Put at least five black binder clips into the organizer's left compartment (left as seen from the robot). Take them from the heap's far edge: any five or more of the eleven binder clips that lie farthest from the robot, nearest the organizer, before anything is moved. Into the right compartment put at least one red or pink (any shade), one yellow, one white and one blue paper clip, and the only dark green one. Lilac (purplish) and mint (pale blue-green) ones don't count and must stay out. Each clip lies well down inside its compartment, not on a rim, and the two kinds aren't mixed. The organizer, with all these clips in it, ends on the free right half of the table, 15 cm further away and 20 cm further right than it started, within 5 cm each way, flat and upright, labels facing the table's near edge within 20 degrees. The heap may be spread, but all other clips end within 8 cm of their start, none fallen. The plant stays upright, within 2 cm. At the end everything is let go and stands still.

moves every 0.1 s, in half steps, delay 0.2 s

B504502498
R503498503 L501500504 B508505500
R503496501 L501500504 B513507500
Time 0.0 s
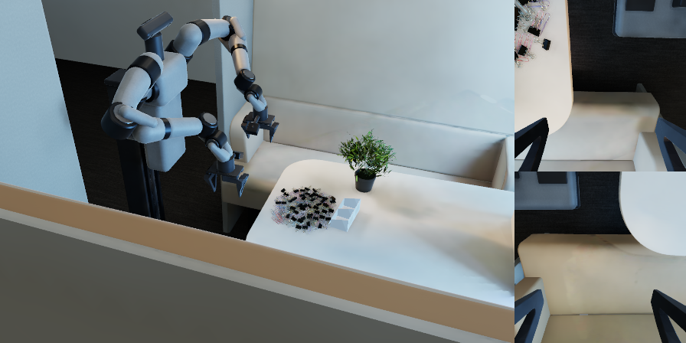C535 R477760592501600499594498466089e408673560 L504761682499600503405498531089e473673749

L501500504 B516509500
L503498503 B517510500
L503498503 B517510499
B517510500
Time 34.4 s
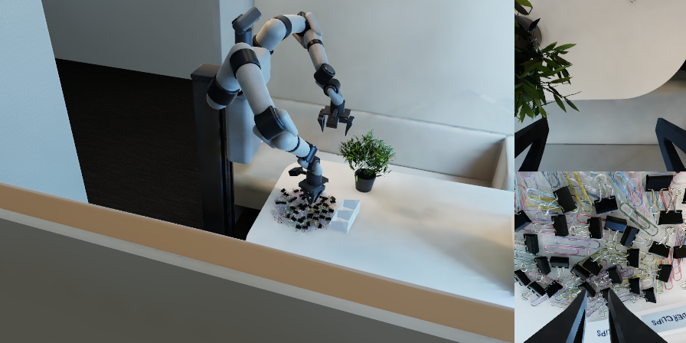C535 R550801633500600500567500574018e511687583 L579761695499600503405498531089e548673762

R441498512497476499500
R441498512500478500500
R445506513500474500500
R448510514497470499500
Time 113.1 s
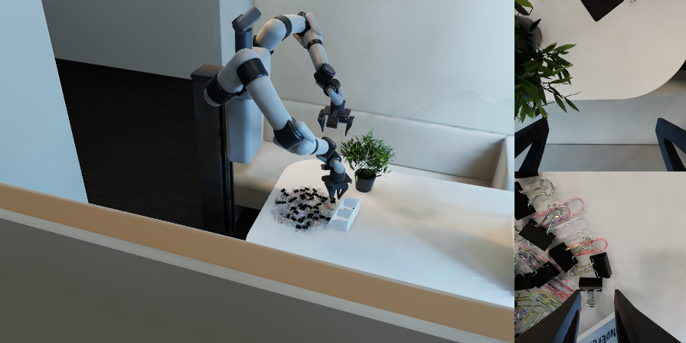C535 R578812650500600499595500530028e527708602 L579761695499600503405498531089e548673762

R496510499
R496506499
R496504499501500502486
R496502499501500502486
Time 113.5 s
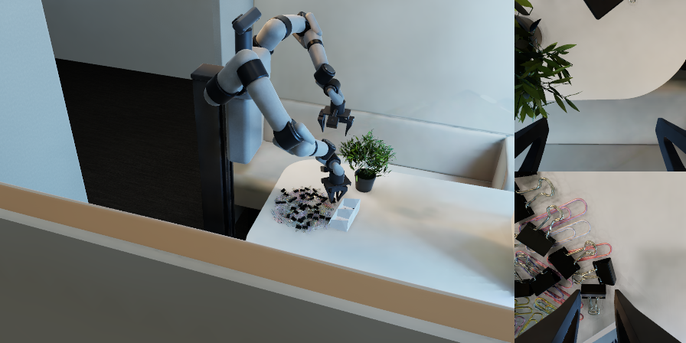C535 R578813650500600499595500530028e527708603 L579761695499600503405498531089e548673762

R496502499501500502493
R496502499
R497502499
hold
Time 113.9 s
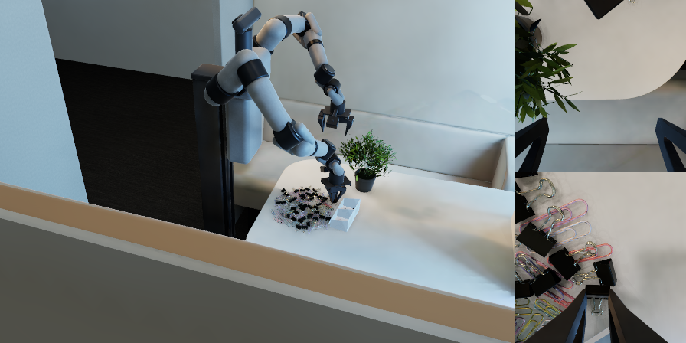C535 R578813651500600500595500530018e527708603 L579761695499600503405498531089e548673762

R497492497498500501507
R497484497
R499466498
R501452491
R503450484
R498458471
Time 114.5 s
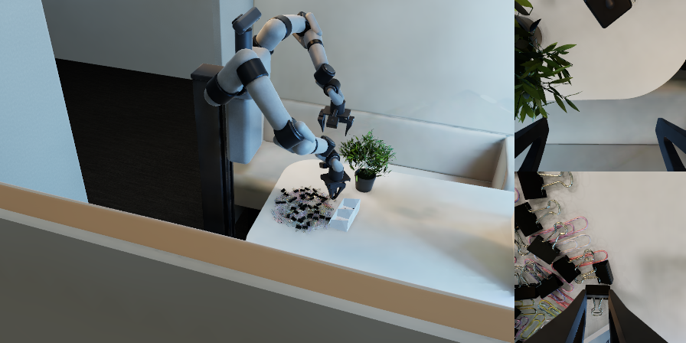C535 R578806655501600502594499533018e527705602 L579761695499600503405498531089e548673762

R496476470
R496492476
R495502479
R495502479
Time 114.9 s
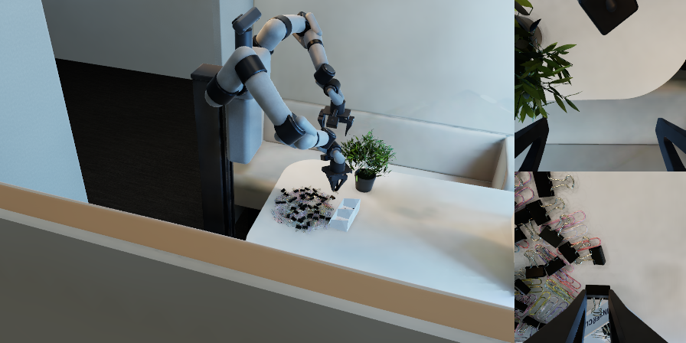C535 R578802654501600501595499532018e527702600 L579761695499600503405498531089e548673762

R495502479
R495502479
R497500484
R498498494
hold
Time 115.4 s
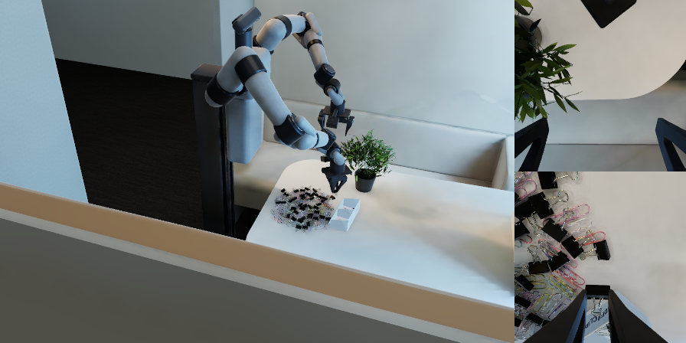C535 R578802652500600500595500531018e527702599 L579761695499600503405498531089e548673762

hold
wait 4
R501496497497486503500
R501492496494472506500
R512486487493464505500
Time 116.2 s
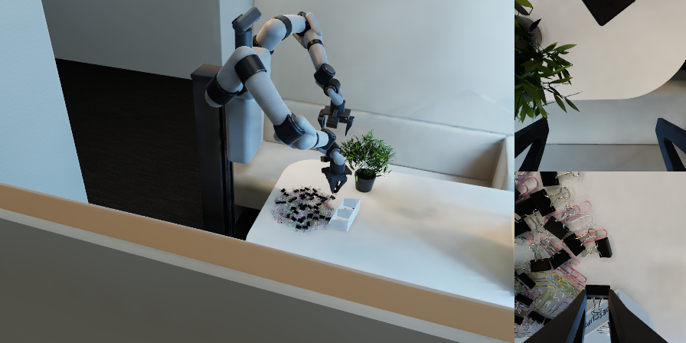C535 R577802651498600499594502533018e527700599 L579761695499600503405498531089e548673762

R523482481492464503500
R527486469491464503500
R529492462491464503500
R524494483496476501500
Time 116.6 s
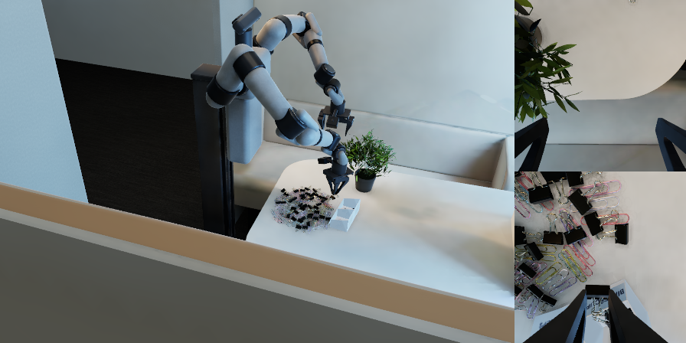C535 R579800643493599492582510556018e529695599 L579761695499600503405498531089e548673762

R521494493498478501500
R520494495498476501500
R526494489496478499500
R524494496497482499500
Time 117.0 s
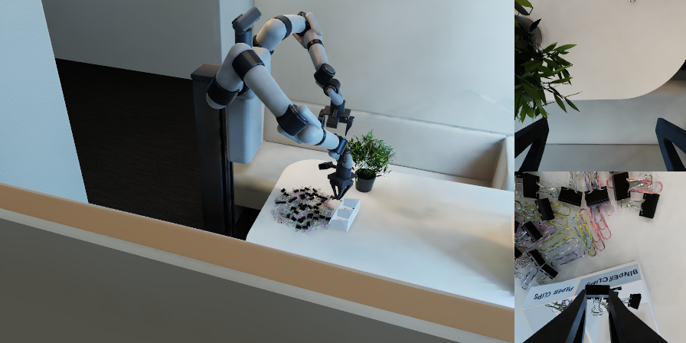C535 R580800637492599488574514565018e529693599 L579761695499600503405498531089e548673762

R520494508498482501500
R519494510498480501500
R519494510498482501500
R518494509500484500500
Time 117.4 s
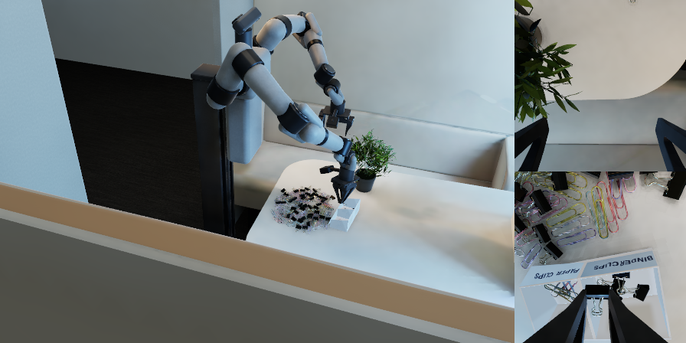C535 R582800633491598484566518573018e530692601 L579761695499600503405498531089e548673762

R516496509500484500500
R515496514499488498500
R516496516497478499500
R516498516495466504500
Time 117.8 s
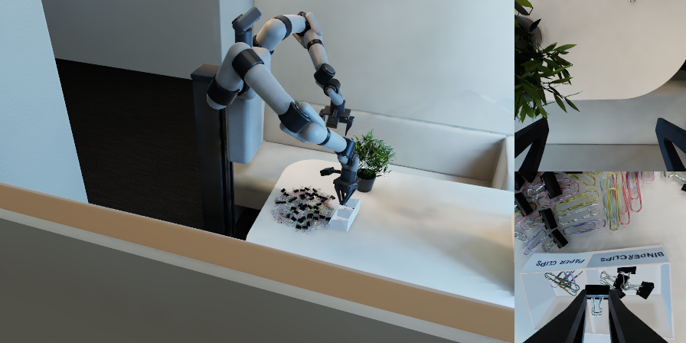C535 R583801631491598482560520577018e531692602 L579761695499600503405498531089e548673762

R514498516496476501500
R512496521499488498500
R507496521501494497500
R507496521501494497500
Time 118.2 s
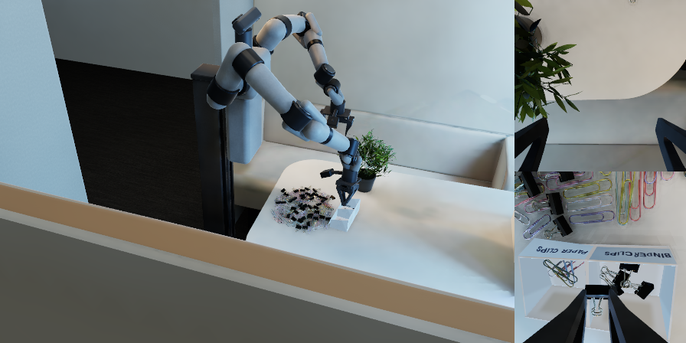C535 R584801630491597478551523583018e533692604 L579761695499600503405498531089e548673762

R505498521502494499500
R507498521
R508498516
R503500508
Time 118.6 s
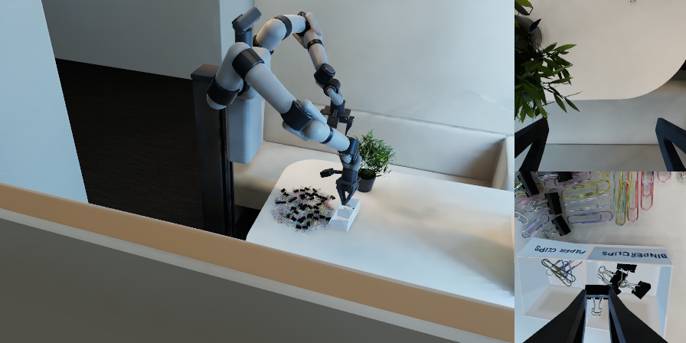C535 R585800632492597478550523584018e533692604 L579761695499600503405498531089e548673762

hold
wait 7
R505500509517500500500
R508502516532502501500
R508506512539506501500
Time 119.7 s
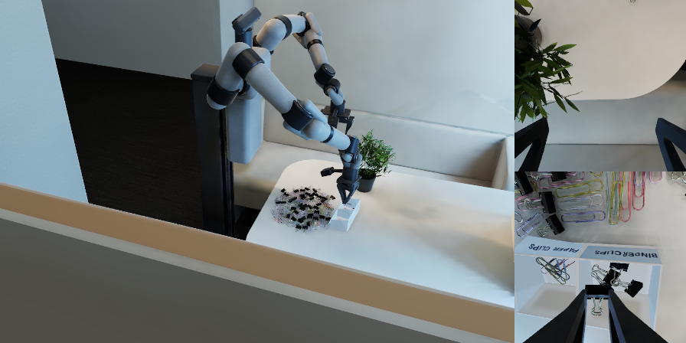C535 R586800634492598482548519586018e533693605 L579761695499600503405498531089e548673762

R501514504537506504500
R497520491536506506500
R495522485535506504500
R491528486520504503500
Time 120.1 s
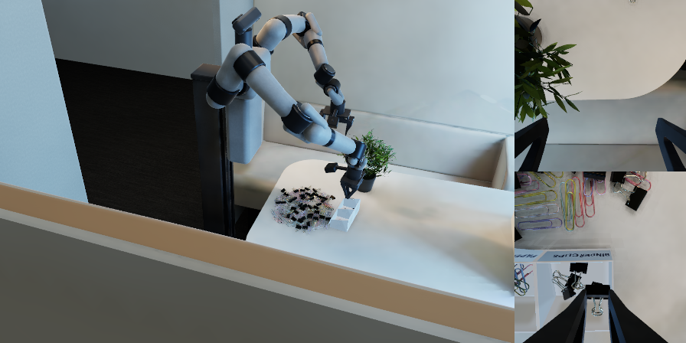C535 R590800640492599514548492587018e533696605 L579761695499600503405498531089e548673762

R489530493505502502500
R492530496
R499524509
R500520511
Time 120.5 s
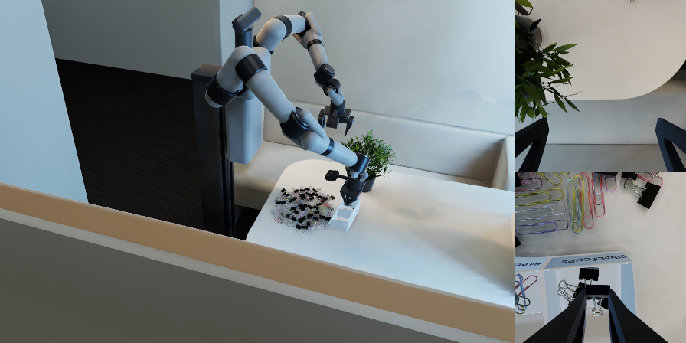C535 R588805636491598518550489586018e533700605 L579761695499600503405498531089e548673762

R498516505
R498508505503500501514
R498504505503500501510
R499500504502500499506
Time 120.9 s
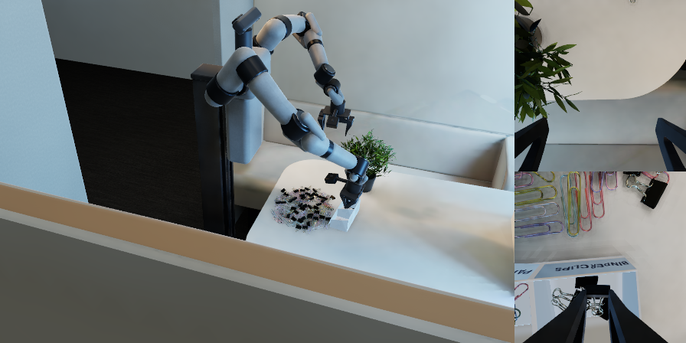C535 R588808637490598519550488586025e533702607 L579761695499600503405498531089e548673762

R499502504
R498502501
hold
R498494501
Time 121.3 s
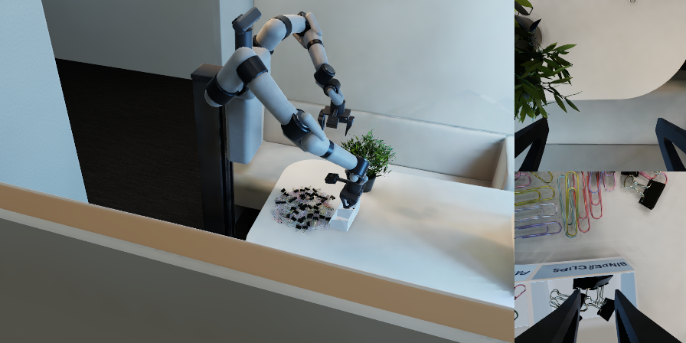C535 R588808637490598519550488586028e534703608 L579761695499600503405498531089e548673762

R498486501
R496474495
R500466483
R501460466488504496500
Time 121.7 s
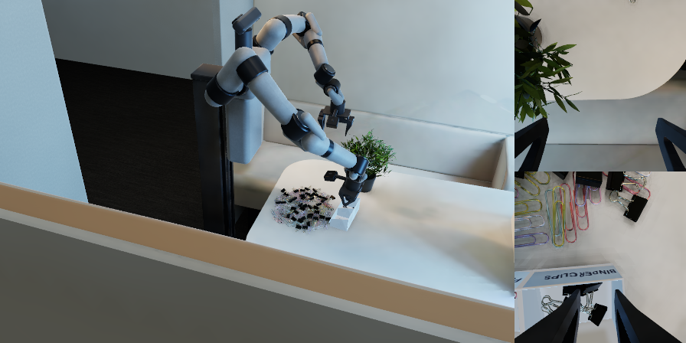C535 R588805643490597522548485587028e533700606 L579761695499600503405498531089e548673762

R499456460480504490500
R495458449478502486500
R498462433479502484500
R496480429481504490500
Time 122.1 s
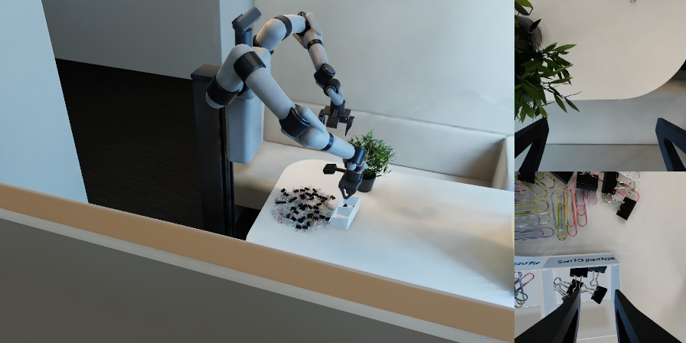C535 R588797641497599514546489588028e531694601 L579761695499600503405498531089e548673762

R497492437485504493500
R497498455489502493500
R494498464492500494500
R497498463492502496500
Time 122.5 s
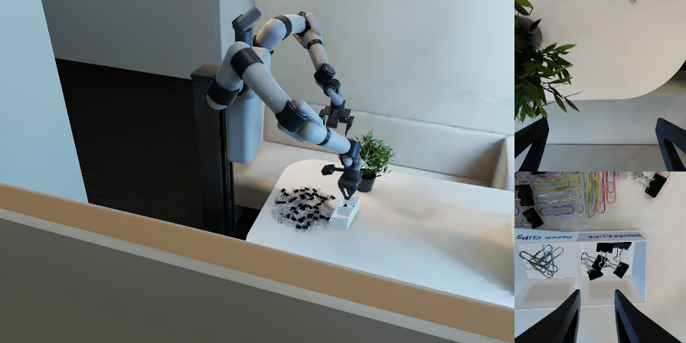C535 R587795633503600504545495589028e528688597 L579761695499600503405498531089e548673762

R498498465492504496500
R498498465489502493500
R494500466487502492500
R496498465486502490500
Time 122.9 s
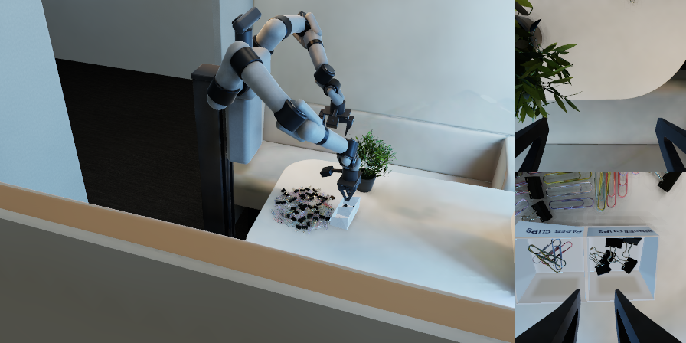C535 R587795630507600500545497589028e527687596 L579761695499600503405498531089e548673762

R498496469489502493500
R499498473495502498500
R500498475
R498498475
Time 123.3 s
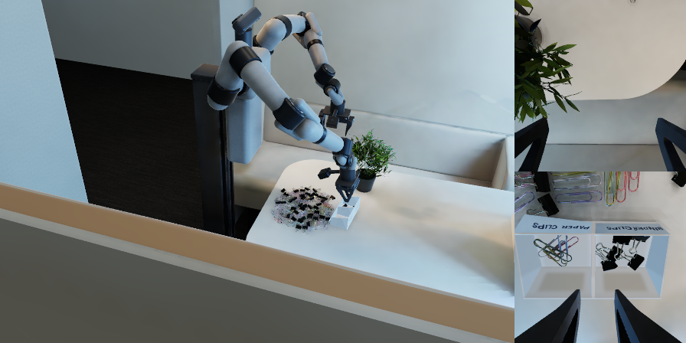C535 R587795629511599496544498590028e526686595 L579761695499600503405498531089e548673762

R498500475
R497500473
R498498482
R499498490
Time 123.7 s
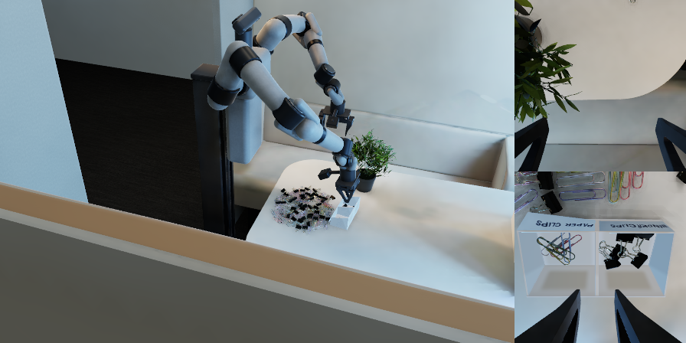C535 R587795627511599495545499589028e526686595 L579761695499600503405498531089e548673762

hold
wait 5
R499506504493500486505
R500510511486500471505
R493514517484500467500
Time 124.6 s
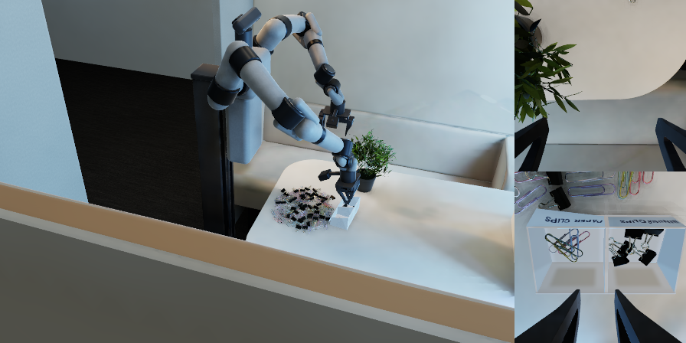C535 R587795625515598492546500589029e525685594 L579761695499600503405498531089e548673762

R498514513484500467500
R499518509485500469500
R495522510486500473500
R496522518495500485500
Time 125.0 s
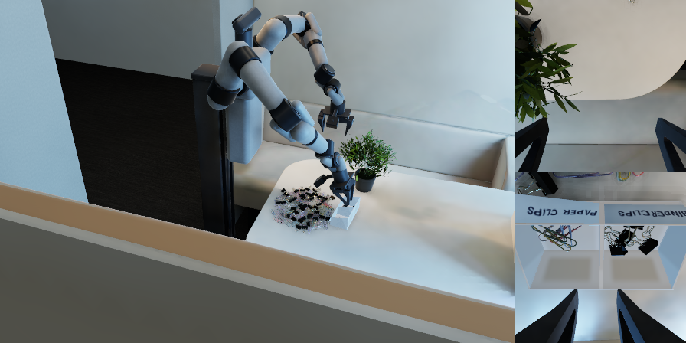C535 R587797625539590479546501589032e523687593 L579761695499600503405498531089e548673762

R499524526
R508522529
R508524523
R506528523
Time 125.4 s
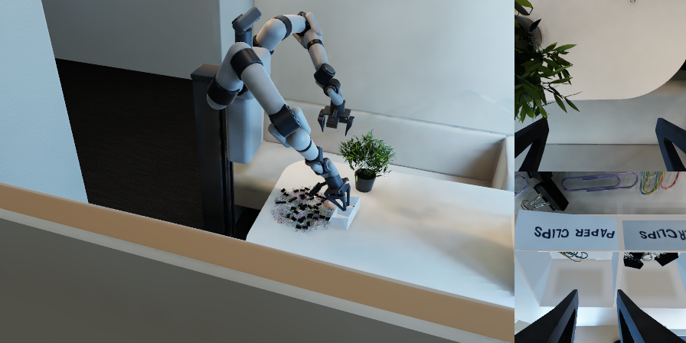C535 R586802624544586475547502588032e523692594 L579761695499600503405498531089e548673762

R500500500500500500500 B500500500
R500500500500500500500
R491504512
R503504501
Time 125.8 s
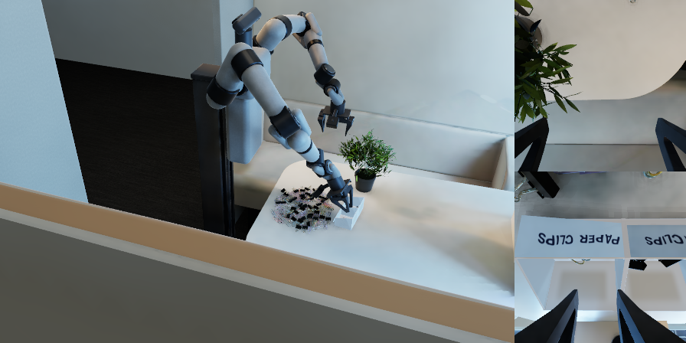C535 R586802625545586476546501589032e523693594 L579761695499600503405498531089e548673762

R502500506
R502500506
R503494508503500501500
R503488509505498502500
R507490513
R515490512
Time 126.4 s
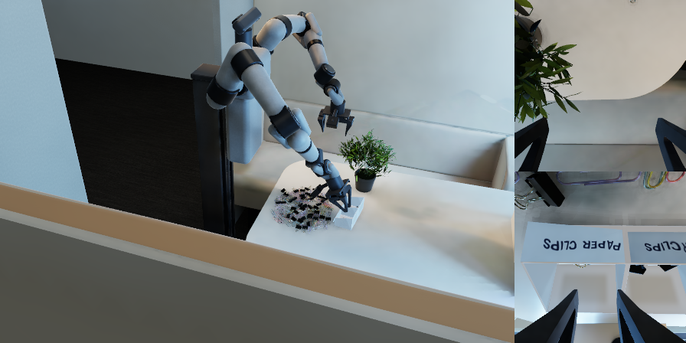C535 R586802625544587476546501589032e523692594 L579761695499600503405498531089e548673762

R513494512
R507498514
R509498514
R510500518
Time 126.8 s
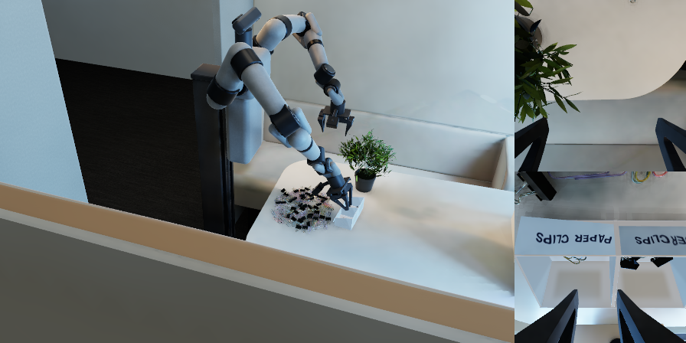C535 R588801625544587477546500589032e523691594 L579761695499600503405498531089e548673762

R512502523
R511502530
R508502529
R504504524
